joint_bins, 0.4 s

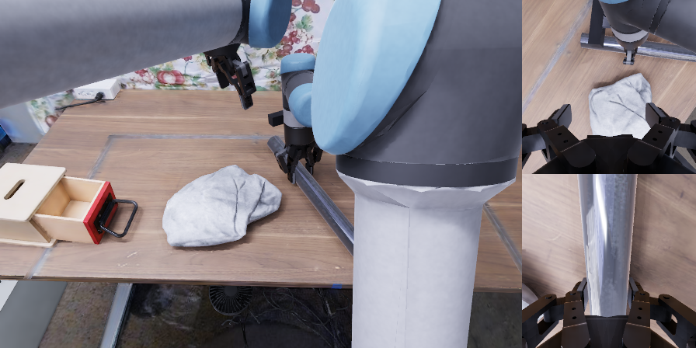R joints -175 -56 92 -115 -94 -21, 589 -79 27, -19 -10 -98, 45 -89 0, 41. L joints -207 -82 95 -113 -95 27, 572 78 277, 12 -16 -98, -82 -57 -1, 85. Camera 18 19 621, 69 1 -72, 1 -100 0

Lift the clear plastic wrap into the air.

128 122 126 135 128 128 4 128 128 128 128 128 128 255
